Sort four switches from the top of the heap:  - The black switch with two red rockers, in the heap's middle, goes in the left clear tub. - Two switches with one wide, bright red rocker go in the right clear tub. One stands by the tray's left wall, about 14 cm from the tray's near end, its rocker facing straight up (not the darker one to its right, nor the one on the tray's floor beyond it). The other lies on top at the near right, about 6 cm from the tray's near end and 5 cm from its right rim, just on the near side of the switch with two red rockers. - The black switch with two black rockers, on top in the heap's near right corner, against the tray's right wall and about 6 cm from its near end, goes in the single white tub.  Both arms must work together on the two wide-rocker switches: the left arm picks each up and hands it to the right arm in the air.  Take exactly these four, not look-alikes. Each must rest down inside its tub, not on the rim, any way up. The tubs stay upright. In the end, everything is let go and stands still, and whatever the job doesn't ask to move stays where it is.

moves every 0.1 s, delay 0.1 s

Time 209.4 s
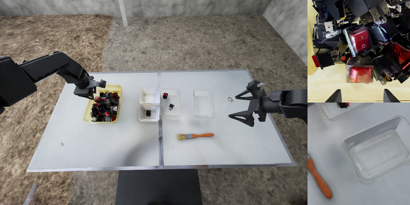C560 R575612309446577534554501584099e625571221 L416637339505600499498499400038e390546285

L501502501
hold
hold
hold
hold
hold
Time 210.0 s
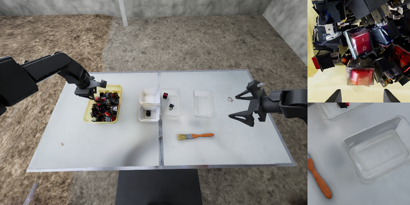C560 R575612309446577534554501584099e625571221 L416638339505600499498499400038e391547285

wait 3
L500504501500499500500
L499508502
L499509501500498499500
L500508499
L499507498
L500505500
